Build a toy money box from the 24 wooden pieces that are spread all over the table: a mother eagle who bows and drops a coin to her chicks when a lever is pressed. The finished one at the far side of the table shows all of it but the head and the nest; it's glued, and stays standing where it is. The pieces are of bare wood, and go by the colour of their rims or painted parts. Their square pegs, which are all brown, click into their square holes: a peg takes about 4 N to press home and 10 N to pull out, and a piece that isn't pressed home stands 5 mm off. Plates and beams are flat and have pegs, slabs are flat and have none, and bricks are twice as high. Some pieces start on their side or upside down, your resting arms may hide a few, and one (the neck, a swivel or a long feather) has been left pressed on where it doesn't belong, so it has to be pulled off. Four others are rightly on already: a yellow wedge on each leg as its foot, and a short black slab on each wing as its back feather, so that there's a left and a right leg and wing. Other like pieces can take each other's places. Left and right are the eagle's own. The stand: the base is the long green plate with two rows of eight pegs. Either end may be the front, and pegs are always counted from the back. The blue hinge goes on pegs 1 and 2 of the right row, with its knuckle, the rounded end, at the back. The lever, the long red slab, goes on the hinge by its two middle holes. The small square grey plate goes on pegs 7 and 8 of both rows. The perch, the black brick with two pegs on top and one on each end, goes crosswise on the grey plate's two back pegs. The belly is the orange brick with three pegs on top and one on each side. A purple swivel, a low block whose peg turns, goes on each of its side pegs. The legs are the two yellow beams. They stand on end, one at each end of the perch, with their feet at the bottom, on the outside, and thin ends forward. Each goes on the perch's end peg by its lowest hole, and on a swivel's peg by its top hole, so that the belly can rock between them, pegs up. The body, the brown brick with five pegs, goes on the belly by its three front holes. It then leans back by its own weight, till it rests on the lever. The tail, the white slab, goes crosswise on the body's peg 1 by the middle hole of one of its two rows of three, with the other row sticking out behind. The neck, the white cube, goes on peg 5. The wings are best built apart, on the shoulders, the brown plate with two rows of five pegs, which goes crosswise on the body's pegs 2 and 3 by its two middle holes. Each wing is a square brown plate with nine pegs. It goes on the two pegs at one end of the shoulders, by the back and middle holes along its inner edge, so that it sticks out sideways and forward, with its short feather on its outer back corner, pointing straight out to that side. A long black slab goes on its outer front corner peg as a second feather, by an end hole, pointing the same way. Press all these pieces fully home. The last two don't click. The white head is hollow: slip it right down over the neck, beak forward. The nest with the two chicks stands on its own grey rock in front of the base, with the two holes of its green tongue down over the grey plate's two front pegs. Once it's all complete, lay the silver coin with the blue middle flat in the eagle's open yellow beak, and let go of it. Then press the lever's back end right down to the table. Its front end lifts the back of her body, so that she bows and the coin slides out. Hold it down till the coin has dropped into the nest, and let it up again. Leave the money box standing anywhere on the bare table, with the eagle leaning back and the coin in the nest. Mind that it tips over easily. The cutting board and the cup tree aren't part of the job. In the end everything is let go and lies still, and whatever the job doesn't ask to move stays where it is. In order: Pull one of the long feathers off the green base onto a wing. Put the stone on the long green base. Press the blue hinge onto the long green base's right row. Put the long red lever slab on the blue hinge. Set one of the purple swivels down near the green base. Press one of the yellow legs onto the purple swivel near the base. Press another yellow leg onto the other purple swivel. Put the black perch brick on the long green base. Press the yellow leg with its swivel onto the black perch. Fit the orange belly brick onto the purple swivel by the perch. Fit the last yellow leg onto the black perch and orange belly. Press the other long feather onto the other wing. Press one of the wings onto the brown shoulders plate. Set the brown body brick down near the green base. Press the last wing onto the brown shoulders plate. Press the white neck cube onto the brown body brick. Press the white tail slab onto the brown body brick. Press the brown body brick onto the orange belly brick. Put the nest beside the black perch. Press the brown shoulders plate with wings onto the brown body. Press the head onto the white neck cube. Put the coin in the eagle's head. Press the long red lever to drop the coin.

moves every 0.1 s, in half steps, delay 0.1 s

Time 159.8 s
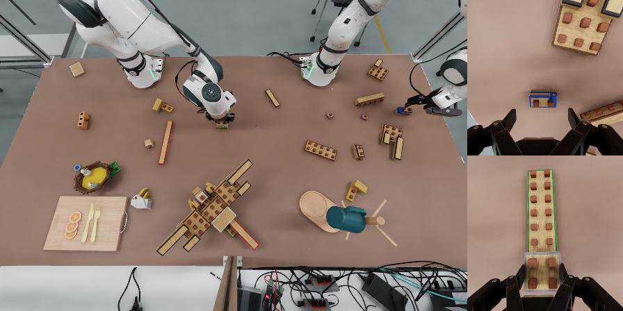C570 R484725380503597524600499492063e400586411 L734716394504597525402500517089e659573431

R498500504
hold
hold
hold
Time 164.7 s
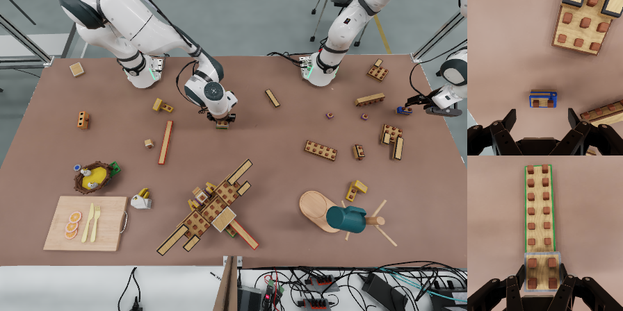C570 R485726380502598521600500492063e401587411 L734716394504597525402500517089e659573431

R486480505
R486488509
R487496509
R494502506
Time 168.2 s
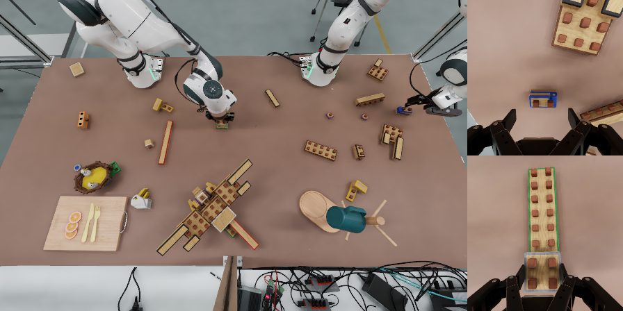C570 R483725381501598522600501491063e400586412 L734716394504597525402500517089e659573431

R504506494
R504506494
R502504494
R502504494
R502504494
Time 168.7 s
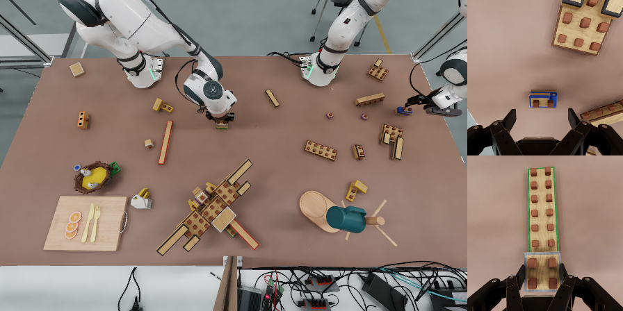C570 R483726381501598522600501491063e401586411 L734716394504597525402500517089e659573431

R500504496
R498504496
R498502498
R496502498
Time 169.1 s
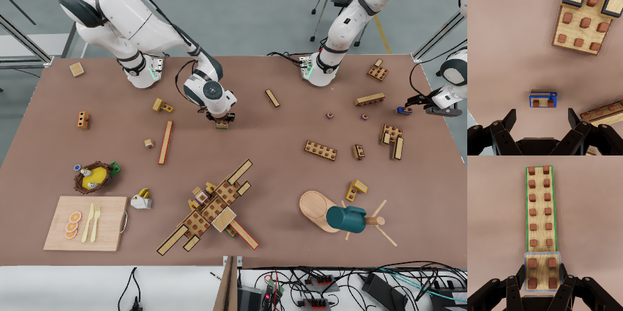C570 R484726381502598522600500491063e401586411 L734716394504597525402500517089e659573431

R496500498
R496500498
hold
hold
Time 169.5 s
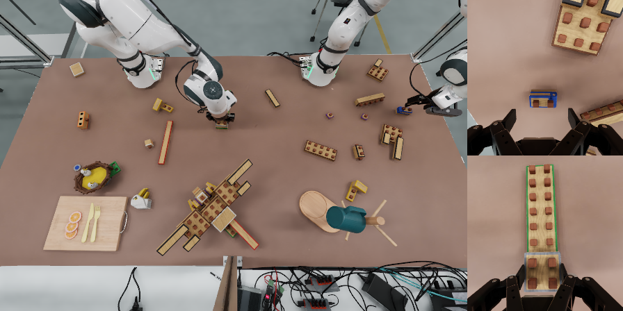C570 R484726381502598521600500492063e401586411 L734716394504597525402500517089e659573431

R496496500
R496490502
R496494502
R496496502
R496498502
R498500502
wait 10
R498500502
R498502500
R498504500
R498504500
R498508500
R498510500
R498512502
R498514502
R498514502
R496514502
R496514502
R496514502
R496514502
R496514502
R496514502
R496514502
R498510500
R498506500
R500500500
R500494498
R500488498
R500484498
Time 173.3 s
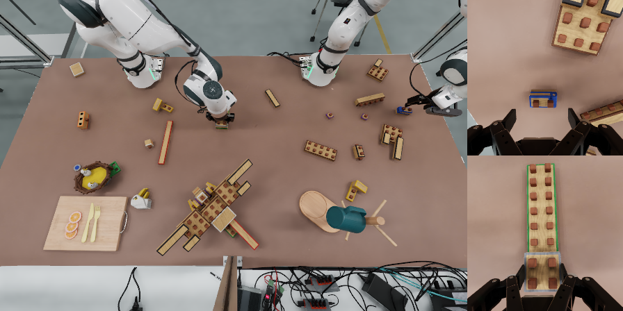C570 R483726381502598521600500492063e400586411 L734716394504597525402500517089e659573431

R500478500
R498474502
R498474502
R496476500
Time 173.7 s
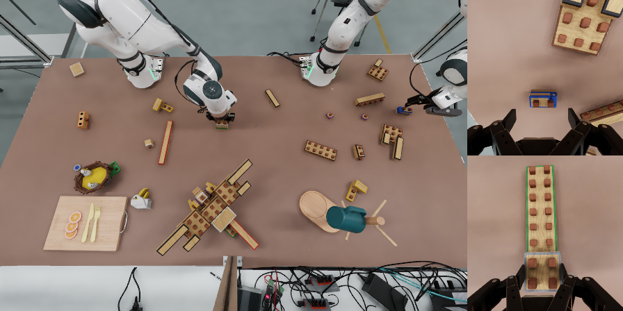C570 R484726381502598521600499492063e400586411 L734716394504597525402500517089e659573431

R494478500
R492478500
R492480500
R492482500
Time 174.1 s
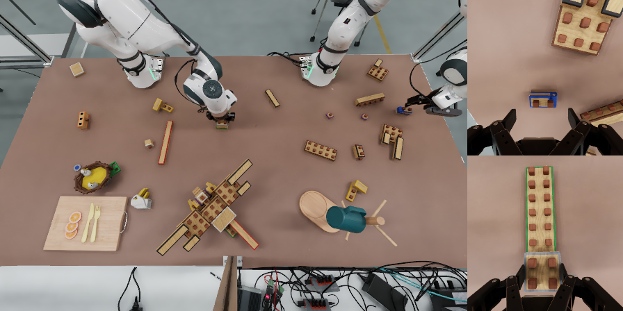C570 R484725381502598521600499492063e400586411 L734716394504597525402500517089e659573431

R494486502
R496492502
R498498504
R498504504
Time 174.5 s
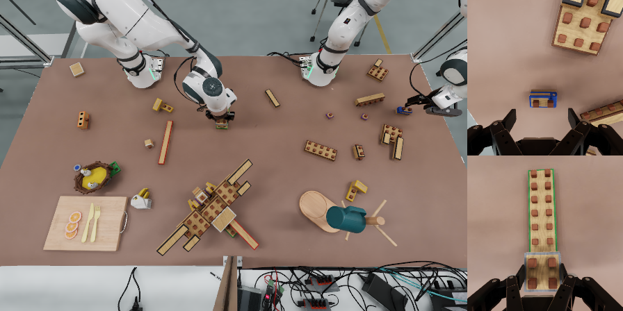C570 R484722380501598520600500492063e399585412 L734716394504597525402500517089e659573431

R500506504
R500504504
R502504502
hold
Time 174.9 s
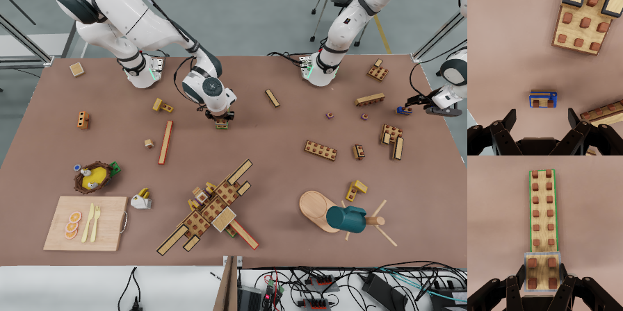C570 R483723381501598521600501492063e399584412 L734716394504597525402500517089e659573431

R504502500
R504502498
R504502498
R504502498
R504502498
R504502498
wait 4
R502506502
R502510502
R502514502
R502518502
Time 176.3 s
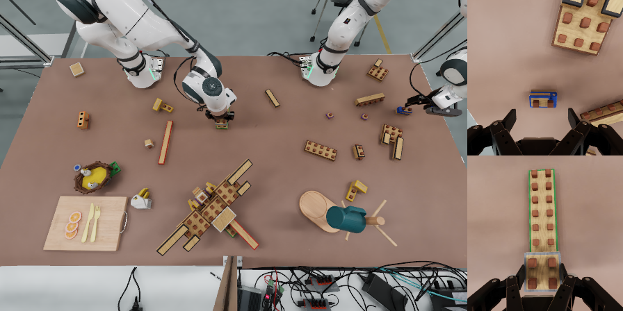C570 R483723381501598520600500492063e399584412 L734716394504597525402500517089e659573431

R502520502
R502520500
R502518500
R502516498
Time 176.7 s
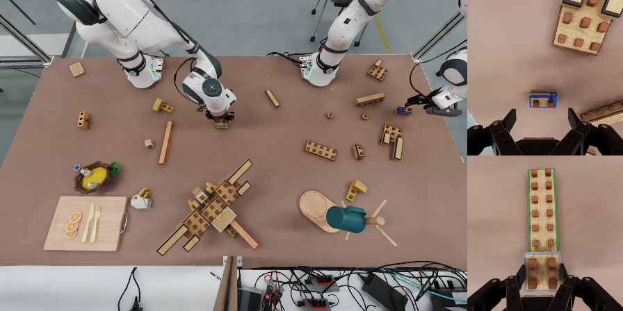C570 R483724381501598521600500492063e399585412 L734716394504597525402500517089e659573431

R502514498
R502510498
R502510498
R502508498
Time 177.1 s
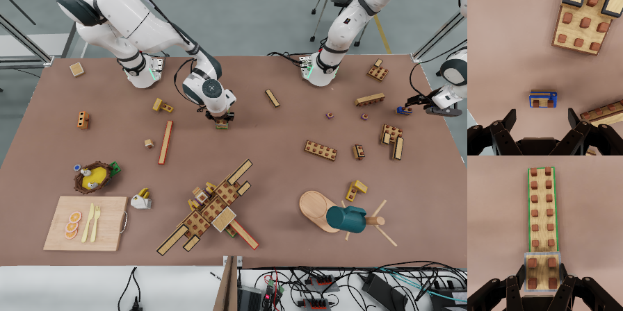C570 R483725381502598521600500492063e400585411 L734716394504597525402500517089e659573431

R502508498
R502508498
R502506498
R502504498
R502502496
R502500496
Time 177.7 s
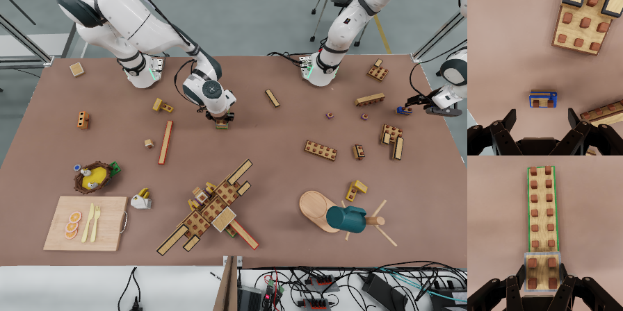C570 R483726382502598521600500491063e400586411 L734716394504597525402500517089e659573431

R502498496
R502498496
R502498494
R502498496
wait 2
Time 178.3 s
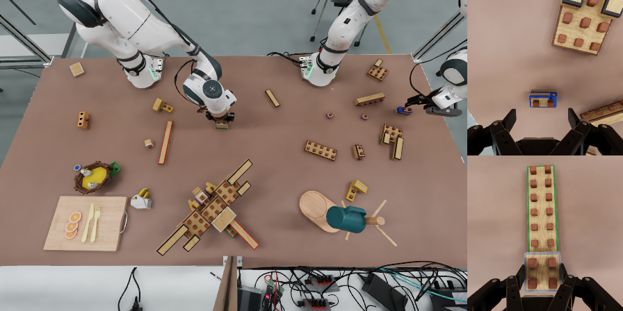C570 R483726381502598521600500492063e400586411 L734716394504597525402500517089e659573431

hold
R498498502
R498492502
R498494502
R498498502
R498500502
R498502504
R498502504
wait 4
R498500502
R498502502
R498504502
R500506500
R500506500
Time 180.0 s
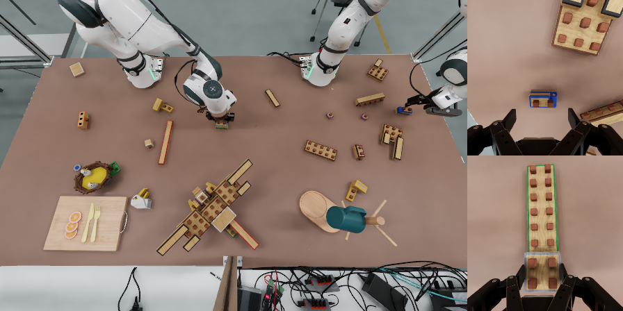C570 R483726381501598521600500492063e400586411 L734716394504597525402500517089e659573431

R500508500
R500508500
R500510500
R500508500
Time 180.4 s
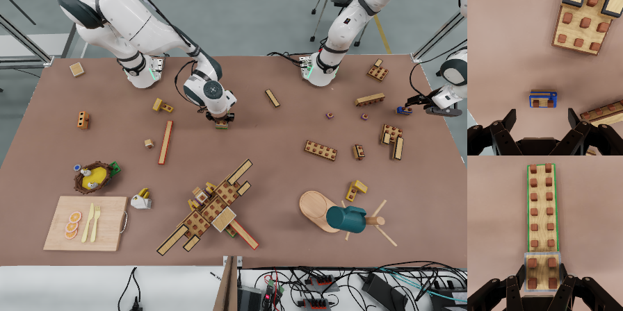C570 R483727381501598521600501492063e400587410 L734716394504597525402500517089e659573431

R500506498
R502504498
R502502498
R502502496
R502502496
R502502496
R502502498
hold
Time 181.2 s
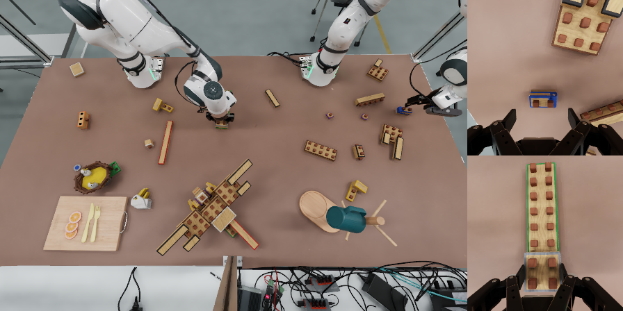C570 R483728382501598521600501492063e400587410 L734716394504597525402500517089e659573431

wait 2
R500506498
R502510496
R500514498
R500518498
R498522500
R498528500
R496532500
R496536502
R494540502
R494544502
R492548504
R492552504
R490558503502500500490
R490562505
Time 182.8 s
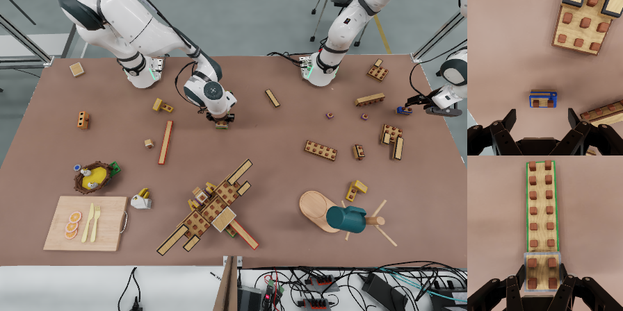C570 R483729381501598520600501492063e401587410 L734716394504597525402500517089e659573431

R490560505
R490558505
R490556505
R490552505
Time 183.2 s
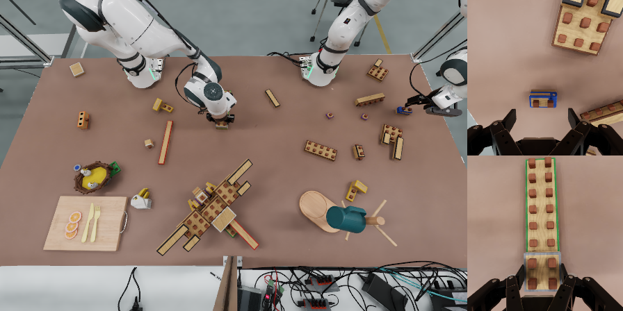C570 R483730381501598520600500492064e401588409 L734716394504597525402500517089e659573431

R490552505
R490552505
R490550505
R490552505
R494536504
R496520502
R498508500500500500490
R500498498
R500498498500500500527
R500498498500500500527
R500498498500500500527
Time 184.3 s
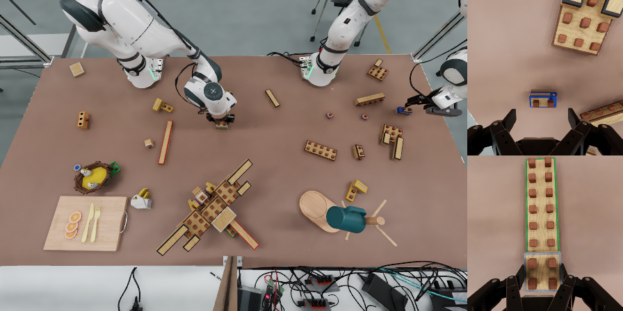C570 R483730381501598520600500492066e401588409 L734716394504597525402500517089e659573431

R500498500500500500521
R500498502502500500508
hold
hold
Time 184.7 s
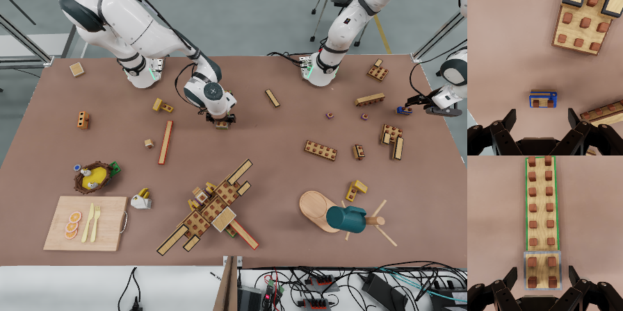C570 R483730380501598519600500492090e401588409 L734716394504597525402500517089e659573431

hold
hold
hold
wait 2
R498494500
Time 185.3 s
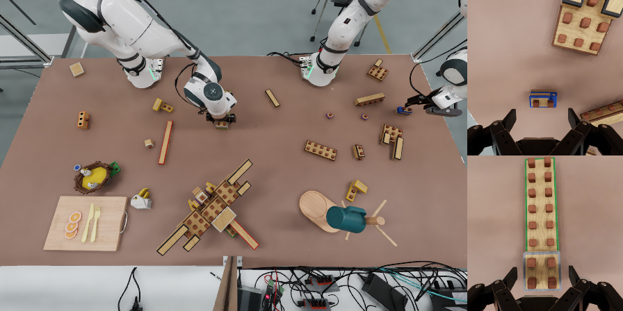C570 R484730381502598520600500492090e401588408 L734716394504597525402500517089e659573431

R498488498
R500478496
R498468494
R496452492
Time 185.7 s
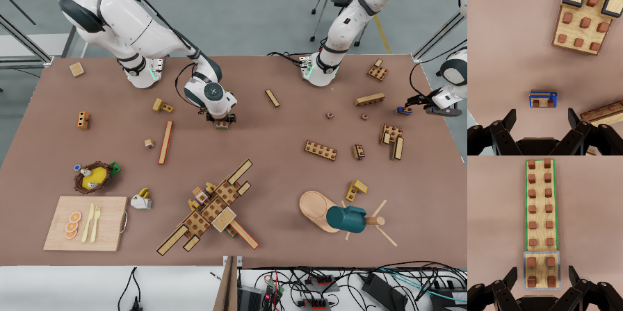C570 R484729380501598520600500492090e400588408 L734716394504597525402500517089e659573431

R495440490
R491428489
R489418489
R486434495
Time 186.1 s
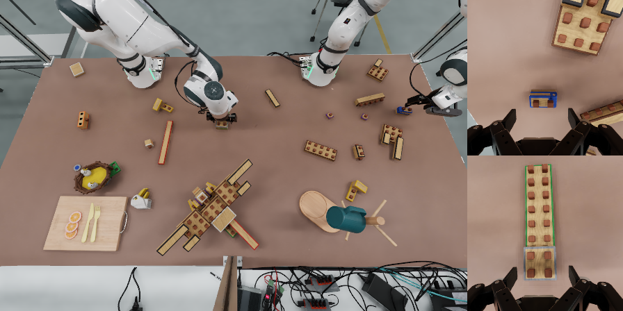C570 R485723378501598521600500492090e399587409 L734716394504597525402500517089e659573431

R488452501
R488470507
R489482511
R489486511
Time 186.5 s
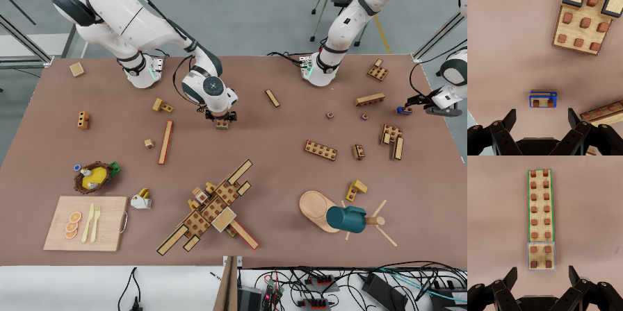C570 R485718377501598520600501492090e397584410 L734716394504597525402500517089e659573431

R489486511
R489486511
R489486511
R489490509
R492494506
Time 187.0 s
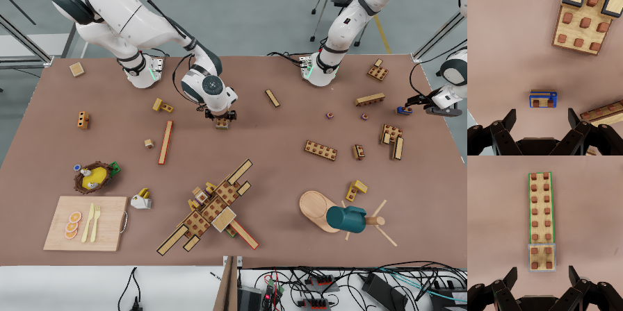C570 R484716378501598520600501492090e396584411 L734716394504597525402500517089e659573431

R494500502
hold
R502506496
R504506496
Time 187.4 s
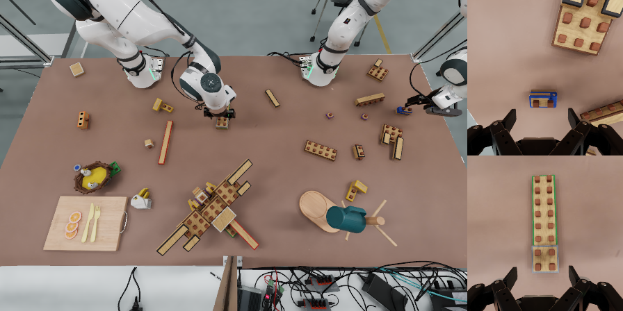C570 R483715379501598520600501493090e396582413 L734716394504597525402500517089e659573431

R506504496
R508504498
R508504498
R508504498
R508504498
R506504498
R506504500
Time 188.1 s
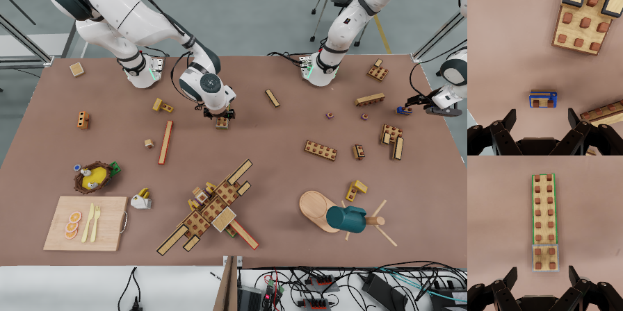C570 R483716378501598520600501492090e396582413 L734716394504597525402500517089e659573431

R504504500
R504504500
R504504500
R504504500
R492484494500502500470
R481464489498502500470
R455452480496500500471
R427442470494500500487
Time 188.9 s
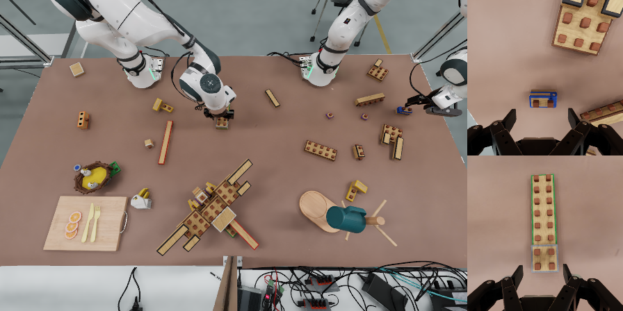C570 R483715378502598520600500492067e395582413 L734716394504597525402500517089e659573431

R413440473492500502500
R393446478492500504500
R385452486492500506500
R380456488492500506500
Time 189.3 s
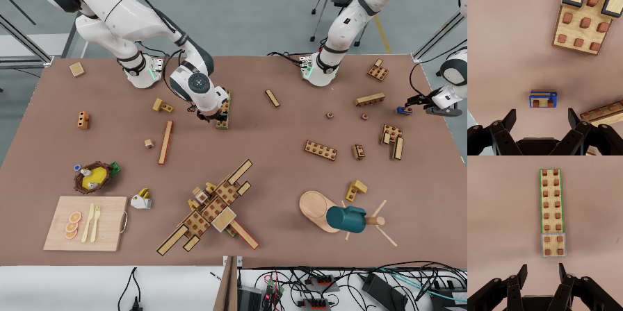C570 R475710371503598518600498492060e390578416 L734716394504597525402500517089e659573431

R406466497492500504500
R406470495492500504500
R404474493492500502500
R395476487490500501500
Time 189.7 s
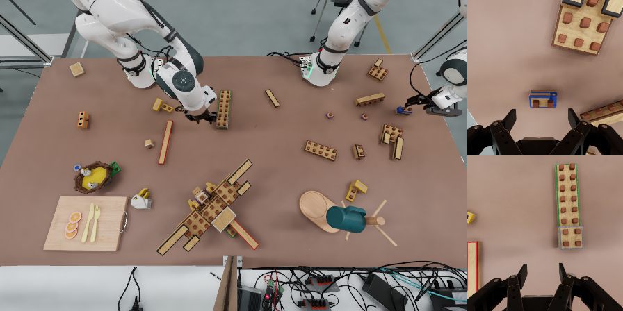C570 R463707368502599515600499492060e385573421 L734716394504597525402500517089e659573431

R412478489492500502500
R406480489490500503500
R402482489490500503500
R393484484490500503500
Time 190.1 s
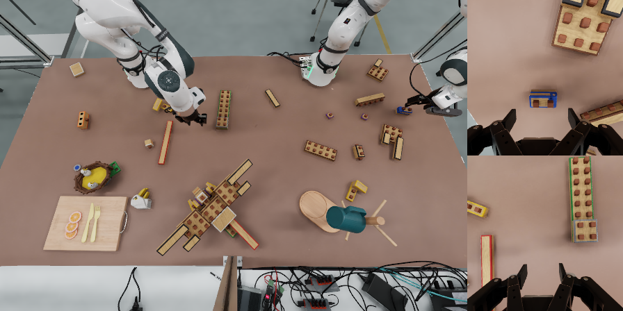C570 R452706365502599513600499492060e382570425 L734716394504597525402500517089e659573431

R410484489492500504500
R409486487490500503500
R407490487490500503500
R395492485490500503500
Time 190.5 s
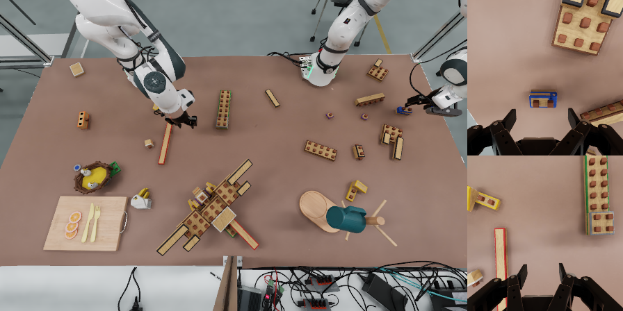C570 R441706362502599510600499492060e379568428 L734716394504597525402500517089e659573431

R412492491492500504500
R410492489492500502500
R408494489490500501500
R399498487490500503500
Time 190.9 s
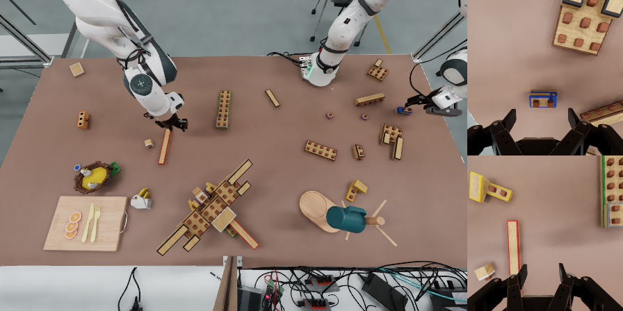C570 R430707358502600508600499492060e377567430 L734716394504597525402500517089e659573431

R416496494492500504500
R420502496492500504500
R428506496492500504500
R430508496492498504500
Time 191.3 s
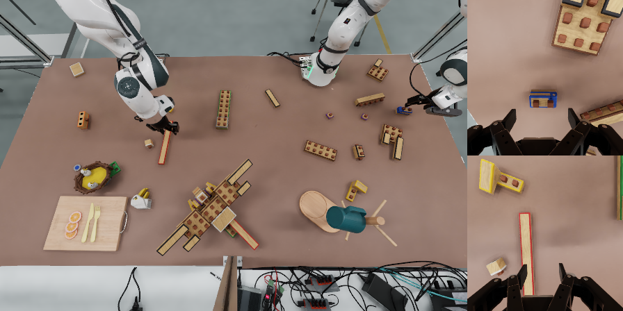C570 R420710355502600505600498492060e375567431 L734716394504597525402500517089e659573431

R432508496492498506500
R444504499494498506500
R456508502494498506500
R464510502496496506500
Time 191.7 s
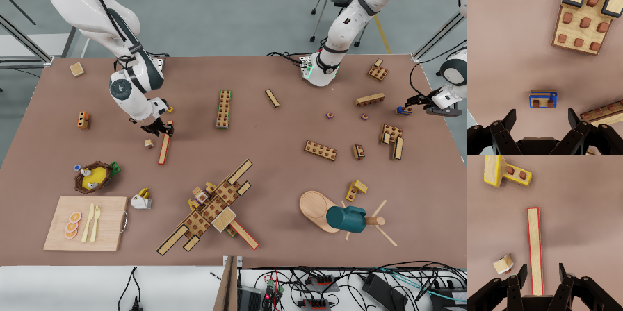C570 R413712353503600503600497491060e374567430 L734716394504597525402500517089e659573431

R470514502496496506500
R472516503496496506500
R472520501496496506500
R474522501496496506500
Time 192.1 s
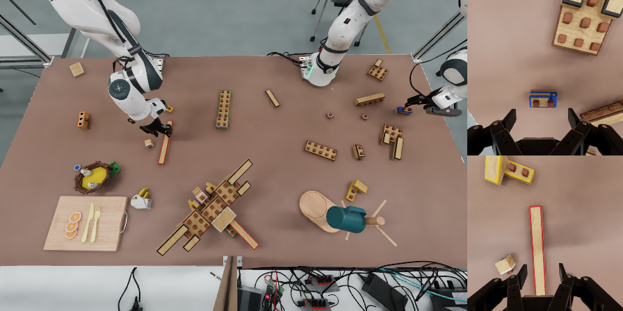C570 R412713353503600502600497491060e373567430 L734716394504597525402500517089e659573431

R474524501498496506500
R478520501498498506500
R480514501498498506500
R482508501
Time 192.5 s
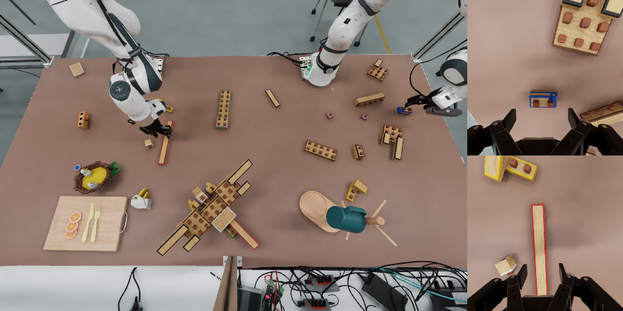C570 R410716353503600501600497492060e373567428 L734716394504597525402500517089e659573431

R484504501
R484504501
R484504501
R486504501
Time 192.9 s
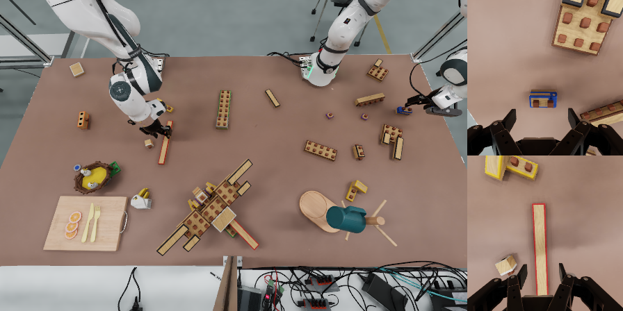C570 R410716353502600501600498493060e373567428 L734716394504597525402500517089e659573431

R492502504
R498500504
hold
hold
